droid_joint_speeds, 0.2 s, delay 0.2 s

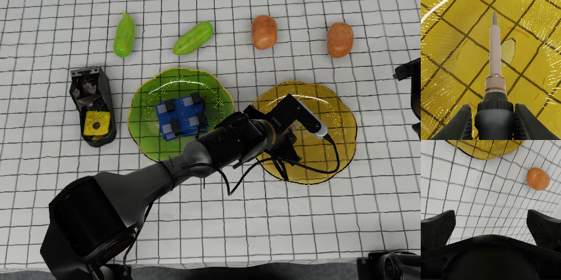R joints -6 73 -55 1 49 65, 303 -323 186, 48 -4 -88, 83 35 44, 96. L joints -53 108 -77 -1 29 0, 282 -97 95, 31 -44 -84, -80 -59 1, 26. Camera -1 26 861, 34 4 -94, -3 -100 -5

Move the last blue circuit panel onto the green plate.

[-0.01, 0.00, 0.00, 0.01, 0.01, -0.01, 0.02, 0.00, 0.10, 0.11, -0.04, -0.22, 0.05, 1.00]
